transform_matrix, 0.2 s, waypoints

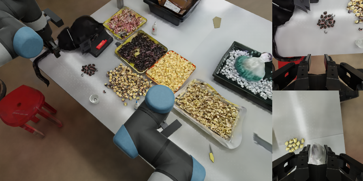R 747 -107 128, 1 0 -100, -98 22 -1, 29. L 717 422 213, 0 0 -100, -6 -100 0, 30. Camera 561 -177 822, 35 29 -89, 64 -77 0
right matrix: -0.217 -0.976 0.008 0.747 -0.976 0.217 -0.001 -0.107 -0.001 -0.008 -1.000 0.128; gripper: 0.029
left matrix: 0.998 -0.057 0.000 0.717 -0.057 -0.998 -0.002 0.422 0.001 0.002 -1.000 0.213; gripper: 0.030

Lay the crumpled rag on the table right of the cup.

right matrix: -0.216 -0.976 0.002 0.706 -0.976 0.216 0.000 -0.031 0.000 -0.002 -1.000 0.040; gripper: 0.000
left matrix: 0.998 -0.057 0.001 0.717 -0.057 -0.998 -0.002 0.422 0.001 0.002 -1.000 0.212
